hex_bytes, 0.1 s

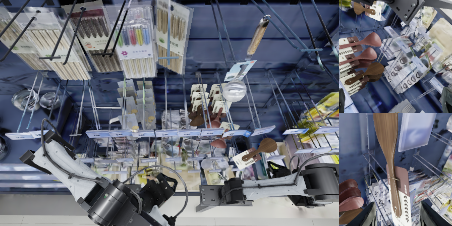R 469 931 231, -20 52 83, 12 85 -51, 43. L -20 641 83, 55 75 35, -59 66 -47, 95. Camera 1707, -1 87 49, 100 1 0

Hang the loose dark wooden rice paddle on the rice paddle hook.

80080080080080080091C80F7F5800800800800085
